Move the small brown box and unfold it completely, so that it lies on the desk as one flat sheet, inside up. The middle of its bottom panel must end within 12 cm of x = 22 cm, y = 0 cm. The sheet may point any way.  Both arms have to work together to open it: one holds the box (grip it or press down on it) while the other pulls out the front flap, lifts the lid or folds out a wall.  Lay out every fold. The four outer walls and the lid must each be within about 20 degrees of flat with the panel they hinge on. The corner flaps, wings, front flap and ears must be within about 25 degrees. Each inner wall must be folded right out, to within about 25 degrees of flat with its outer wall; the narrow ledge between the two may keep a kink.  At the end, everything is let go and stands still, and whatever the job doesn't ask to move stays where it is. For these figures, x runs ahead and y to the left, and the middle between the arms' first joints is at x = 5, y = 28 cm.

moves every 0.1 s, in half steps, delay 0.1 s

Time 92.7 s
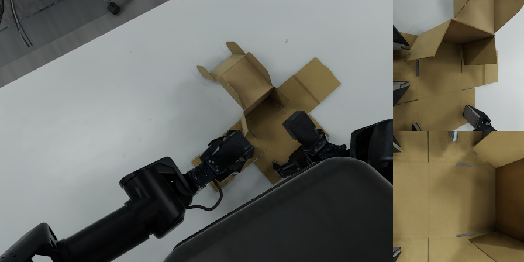C581 R558725278475592529576500565107e638621266 L530719283559563550564500423040e437646209

R470426541508498506460 L490512493
R465444548508500506460 L490512493
R461452550510500507460 L489514495
R459450551509500509460 L489514495
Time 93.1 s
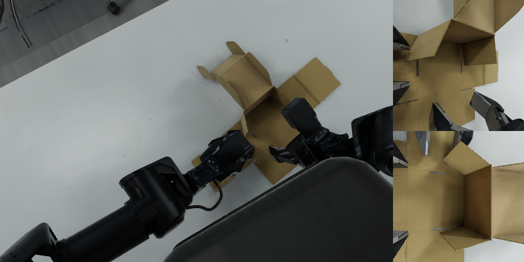C581 R551713286471590533576500566066e639618270 L530719283559563550564500423040e437646209

R459472554508500506460 L490514493
R458494558510500507460 L490514493
R448500564506502505462 L489514495
R440498572504502502475 L489514495
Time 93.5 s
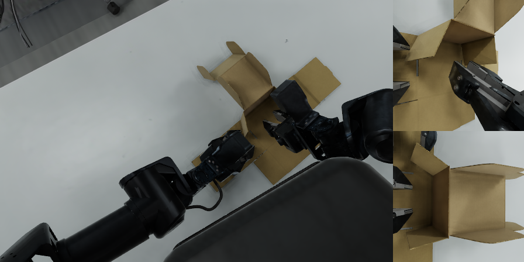C581 R543711295468587536575500566009e635622272 L530719283559563550564500423040e437646209

R442502572503502503492 L490514493
R450510565 L490514493
R462520549e461544499 L490514493
R468524536e464540497 L490514493
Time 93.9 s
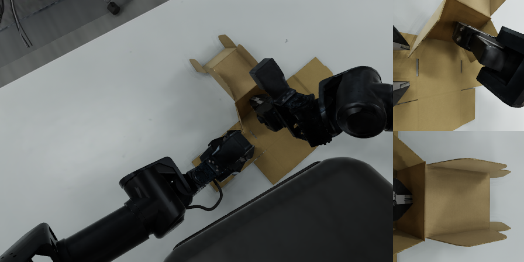C581 R534713307467587537575500566000e627632273 L530719283559563550564500423040e437646209

R476528528 L490514493
R483532523 L490514493
R490520511 L490514493
R497506503 L490514493
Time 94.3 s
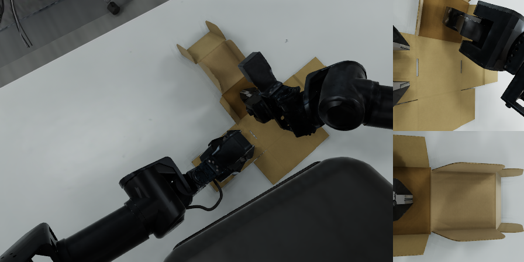C581 R530719311467587538576500565000e622637273 L530719283559563550564500423040e437646209

L490514493
L490514493
L490514493
L490514493
L490514493
L490514493
R495502511497500497500 L490514493
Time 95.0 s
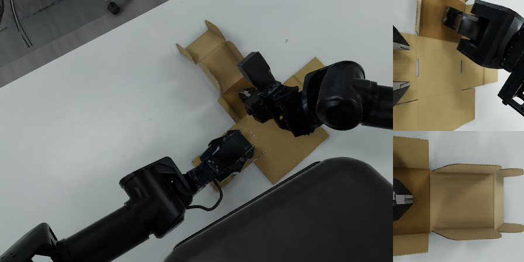C581 R530719311467586538576500565000e621638273 L530719283559563550564500423040e437646209

R489504519496500494500 L490514493
R489500519498502495540 L490514493
R492498507500502500540 L490514493
R497498501500500500540 L490514493
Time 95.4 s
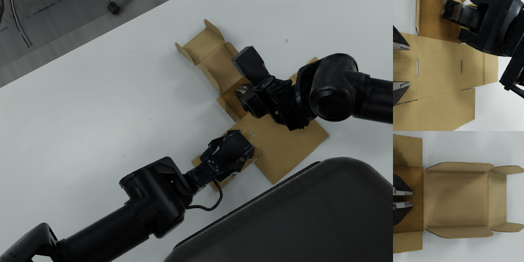C581 R528719314470588536576499565028e619639275 L530719283559563550564500423040e437646209

R500500500500500500540 L490514493
R500500500500500500540 L490514493
R500500500500500500540 L490514493
R500500500500500500538 L490514493
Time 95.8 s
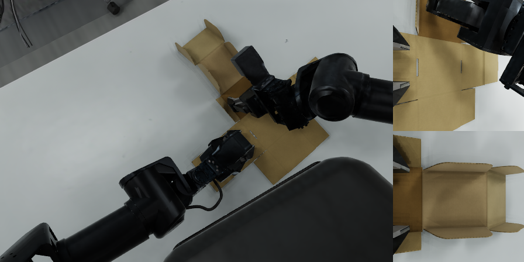C581 R529719314470588536576499565081e619639275 L530719283559563550564500423040e437646209

R500500500500500500525 L490514493
R500500500500500500512 L490514493
L490514493
L490514493
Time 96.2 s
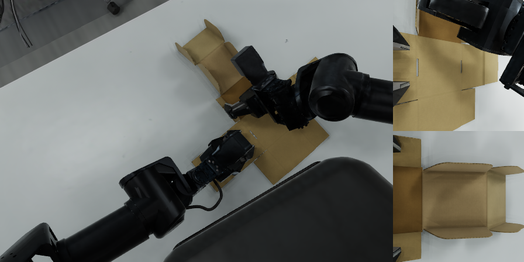C581 R529719314470588536576499565107e618639275 L530719283559563550564500423040e437646209

L490514493
L490514493
R496512505 L490514493
R491522509 L490514493
R488528512 L490514493
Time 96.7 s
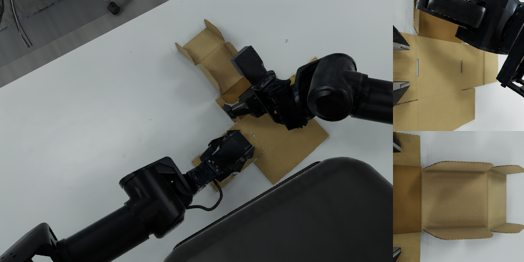C581 R528722314470588536576499565107e617640275 L530719283559563550564500423040e437646209

R487528514 L490514493
R492524507 L490514493
R497520503 L490514493
R500512500 L490514493
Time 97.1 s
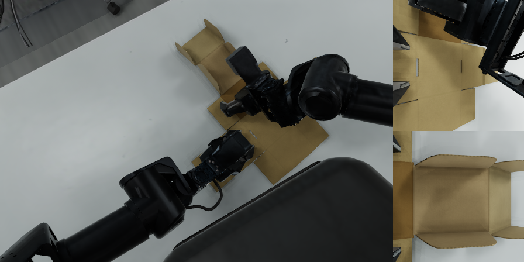C581 R526726316470588536576499565107e615642275 L530719283559563550564500423040e437646209

R502504501 L490514493
R503474499 L490514493
R503446499 L490514493
R504454500502500501460 L490514493
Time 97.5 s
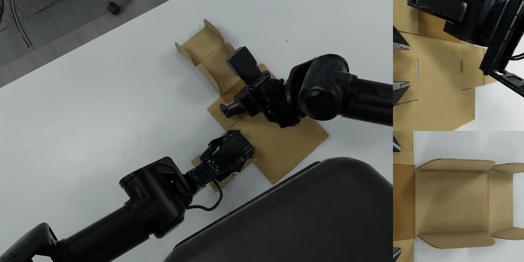C581 R526722315470588536576500565107e615641275 L530719283559563550564500423040e437646209

R511478496502500501460 L490514493
R515492487500500500460 L490514493
R514492489500500500460 L490514493
R499486506504500502460 L490514493
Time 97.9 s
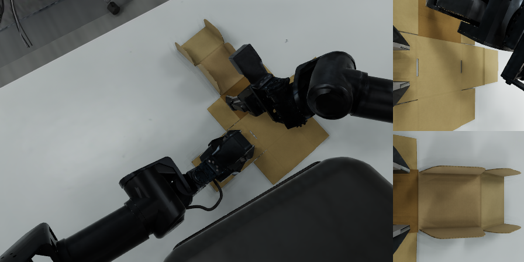C581 R528718314469588536576500565055e618639275 L530719283559563550564500423040e437646209

R485480524506500505460 L490514493
R475476535508500506462 L490514493
R472474536508500506475e484510501 L490514493
R460474548506500505491e470518508 L490514493
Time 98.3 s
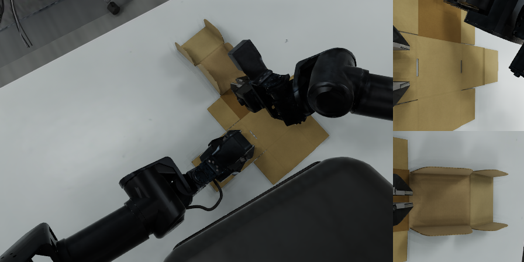C581 R524715319466585540575499566000e616640277 L530719283559563550564500423040e437646209

R451476559505502504500 L490514493
R444472569504502506500 L490514493
R444470569504500506500 L490514493
R459500551 L490514493
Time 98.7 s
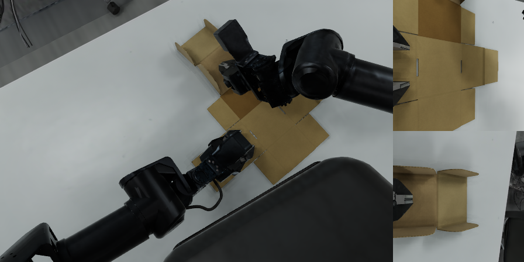C581 R515710330464583542576500565000e608643280 L530719283559563550564500423040e437646209

R474532532 L490514493
R492546507499500497500 L490514493
R499538497497502497500 L490514493
R500520496 L490514493
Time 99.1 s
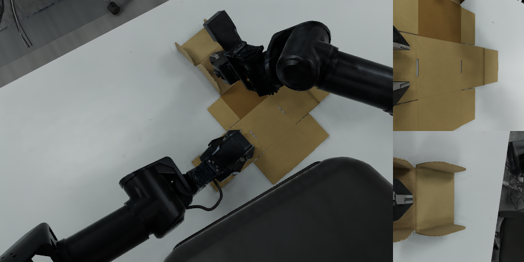C581 R512717334465583542576499565000e603644282 L530719283559563550564500423040e437646209

R499506497 L490514493
L490514493
L490514493
L490514493
L490514493
L490514493
L490514493
R506504496498498499500 L490514493
R510510489496498498500 L490514493
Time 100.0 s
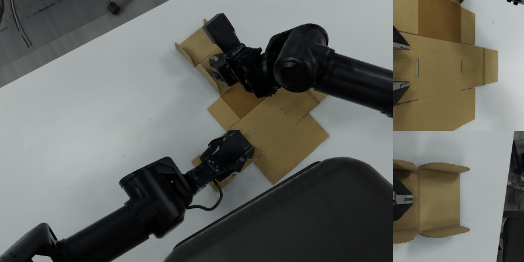C581 R512718333465584541576500565000e602645281 L530719283559563550564500423040e437646209

R510508492496500498540 L490514493
R505506494498500499540 L490514493
R504502500500500500540 L490512493
R504502500500500500540 L490512493
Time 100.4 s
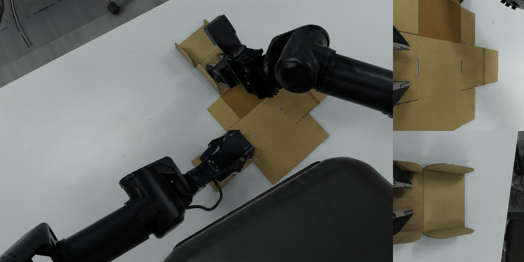C581 R512719332465584541576500565040e603645281 L530719283559563550564500423040e437646209

R504502500501500498540 L490514493
R503500499501500498540 L490514493
R501500498500500500538 L490512493
R501500498498498499526 L490512493
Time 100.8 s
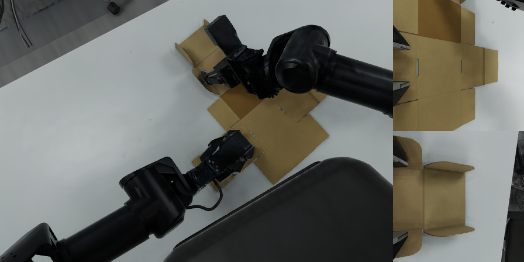C581 R513719332465584541576500565094e603645281 L530719283559563550564500423040e437646209

R500500500498500499513 L490514493
L490514493
L490514493
L490514493
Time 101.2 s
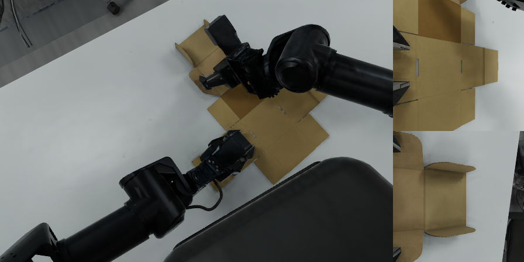C581 R513719332465585540576500565107e603645281 L530719283559563550564500423040e437646209

L490514493
R495512506 L490514493
R490524513 L490514493
R488530512 L490514493
R486528511 L490514493
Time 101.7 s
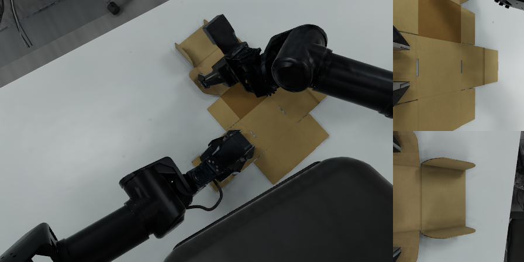C581 R512723334466585540576500565107e600646282 L530719283559563550564500423040e437646209

R490524507 L490514493
R496520500 L490514493
R499512497 L490514493
R502508496 L490514493
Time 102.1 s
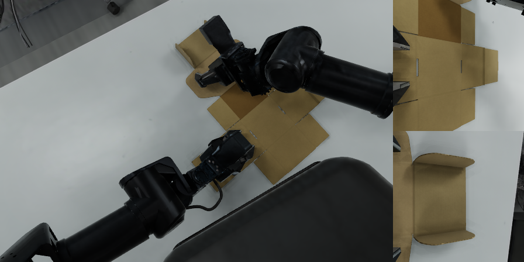C581 R510726336465584541576500565107e598646282 L530719283559563550564500423040e437646209

R503478495 L490514493
R503446495 L490516493
R505452498502498501460 L490516493
R511478494502498501460 L490514493
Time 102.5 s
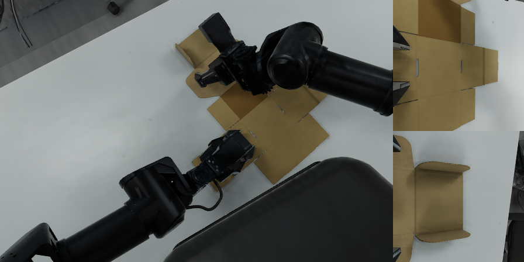C581 R510719335465584540576500565100e600645282 L530719283560563550564500423040e437646209

R517496483500500500460 L490514493
R516494485500500500460 L490514493
R503498499500500500460 L490514493
R491502514501500498460 L490514493
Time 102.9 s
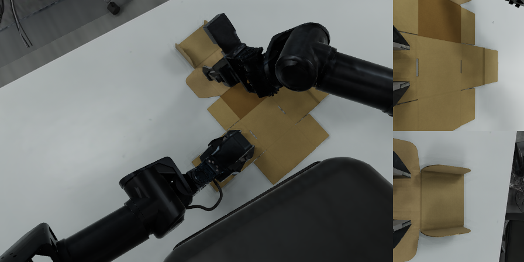C581 R512718333465585540576500566039e601645282 L530719283560563550564500423040e437646209

R471502535502500501461 L490514493
R455500550505500504475 L490512493
R449498558506500505491e444508516 L490512493
R447496557506500505500e441506517 L490512493
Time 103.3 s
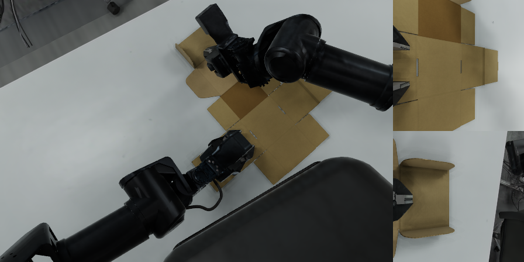C581 R505719342464583543575499566000e596645285 L530719283559563550564500423040e437646209

R465500532 L490514493
R486502511 L490514493
R499506497500498500540 L490514493
R501502498500498500540 L490514493
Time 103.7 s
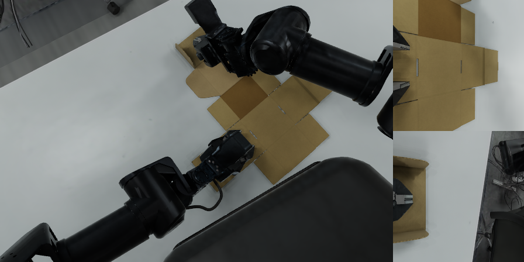C581 R501719346462582544576500565009e590646286 L530719283559563550564500423040e437646209

R501502498500500500540 L490514493
R500502500500500500540 L490514493
R501502498500500500540 L490516493
R501500498500500500540 L490516493
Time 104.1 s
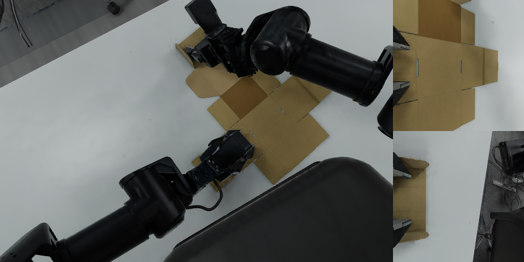C581 R501719346462582544576500565075e590646286 L530719283560563550564500423040e437646209

R501500498500500500538 L490516493
R500500500500500500525 L490514493
R500500500500500500512 L490514493
L490514493
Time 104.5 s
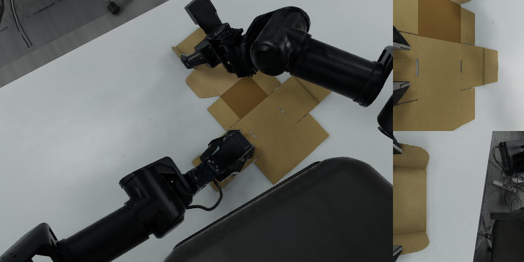C581 R501719346462582544576500565107e590646286 L530719283560563550564500423040e437646209

L490514493
L490514493
L490512493
R495512506 L490512493
R490524513 L490512493
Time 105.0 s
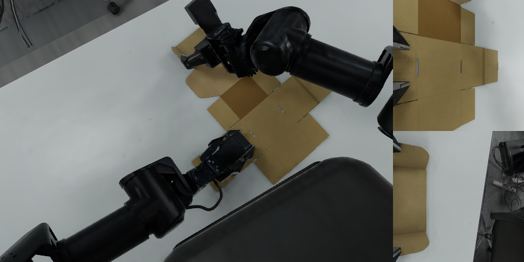C581 R501720346462581544576500565107e589646286 L530719283559563550564500423040e437646209

R484528515 L490512493
R483526514 L490514493
R490522508 L490514493
R495518502 L490514493
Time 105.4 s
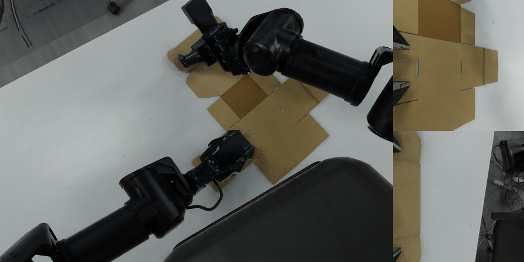C581 R499725349462581544576500565107e585647287 L530719283559563550564500423040e437646209

R497510501 L490514493
R498506499 L490514493
R500506496 L490514493
R502506496 L490516493
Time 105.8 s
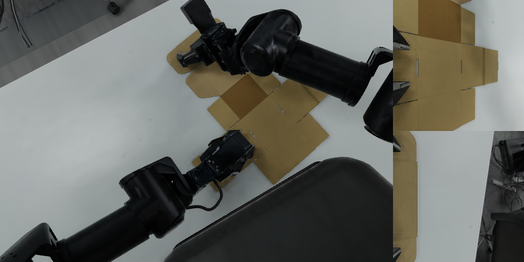C581 R498726349462581544576500565107e585647287 L530719283559563550564500423040e436646209

R502504496 L490516493
R502504496 L490516493
R502506496 L490514493
R502504496 L490514493
R505478489 L486486487500498500500
R509452485 L481460480504498495500
R510436489504500502500 L482438481506500492500
R511434490505500503500 L485430484506498492500
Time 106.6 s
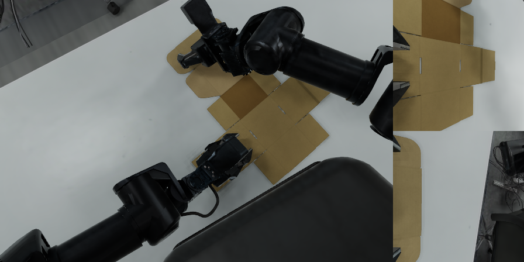C581 R499718347462581545576499565107e590646287 L528713279561561551564500423040e431643205

R548444496505500504500 L463436474508498493500
R585450511506500507500 L445444457507500494500
R610458520508500506500 L431452448504500495500
R610458516509500504500 L436448448505500494500e451450420
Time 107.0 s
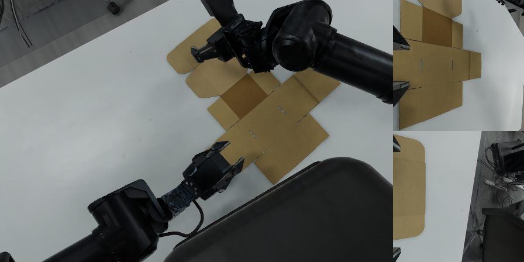C581 R512707348458577548575500566107e605641285 L519701271564555554564500424040e422636194

R610460514507502503500e597456472 L433450449506500496500e457446416
R609458513506500505500e591448470 L437450446505498494500
R609460513506500505500 L462470469
R609462511505502503500 L485494489
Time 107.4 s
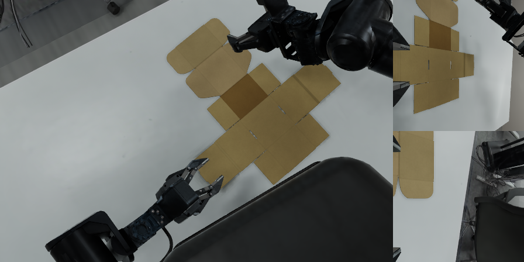C581 R533697351454572552575501566107e622632281 L507693262565551556565500424040e414627182

R568480505
R527498499
R500502496
hold
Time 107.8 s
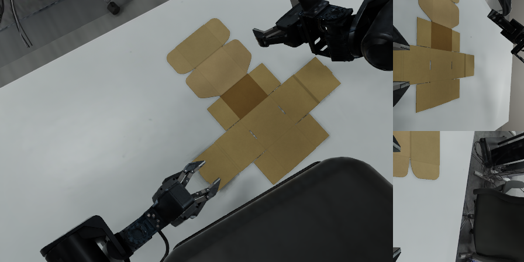C581 R541695352455572553576500565107e630624279 L507692262566551556565500424040e414626180

hold
hold
hold
hold
